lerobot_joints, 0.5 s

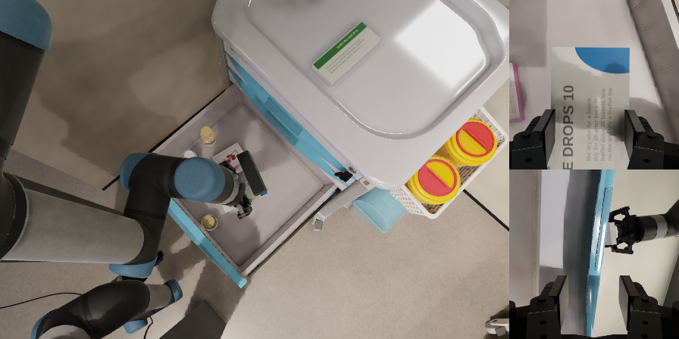R joints -104 61 34 -180 139 6, 118 21 -433, 75 -12 65, -64 11 76, 36. L joints -234 -47 127 -182 -82 -34, 435 -61 -121, 23 -9 -97, -33 -94 0, 45. Camera 350 -197 755, 16 17 -97, 73 -68 0
{"right_j1.pos": -103.8, "right_j2.pos": 60.9, "right_j3.pos": 33.8, "right_j4.pos": -179.6, "right_j5.pos": 139.0, "right_j6.pos": 6.3, "right_grip.pos": 42, "left_j1.pos": -234.0, "left_j2.pos": -46.8, "left_j3.pos": 126.8, "left_j4.pos": -182.4, "left_j5.pos": -82.1, "left_j6.pos": -33.6, "left_grip.pos": 53}

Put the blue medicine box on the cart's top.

{"right_j1.pos": -103.8, "right_j2.pos": 60.9, "right_j3.pos": 33.8, "right_j4.pos": -179.6, "right_j5.pos": 139.0, "right_j6.pos": 6.3, "right_grip.pos": 42, "left_j1.pos": -226.5, "left_j2.pos": -66.1, "left_j3.pos": 122.7, "left_j4.pos": -158.3, "left_j5.pos": -80.8, "left_j6.pos": -37.5, "left_grip.pos": 6}
